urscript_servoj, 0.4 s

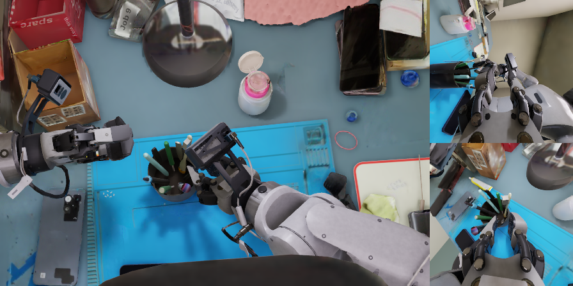R joints -54 -48 19 -115 -34 25 25, 362 22 119, 52 63 -57, 64 -73 -23, 23. L joints 45 -35 -19 -81 -64 -34 -53, 392 127 219, 18 -98 2, -3 1 100, 23. Camera 189 1 1022, 23 -1 -97, -4 -100 0
servoj([-0.9365, -0.8351, 0.3340, -2.0113, -0.5956, 0.4378, 0.4427]) # right
rq_move(206) # right
servoj([0.7801, -0.6094, -0.3276, -1.4115, -1.1224, -0.5990, -0.9211]) # left
rq_move(207) # left

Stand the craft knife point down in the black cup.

servoj([-0.9440, -0.8426, 0.3286, -1.9984, -0.5978, 0.4362, 0.4337]) # right
rq_move(226) # right
rq_move(206) # left
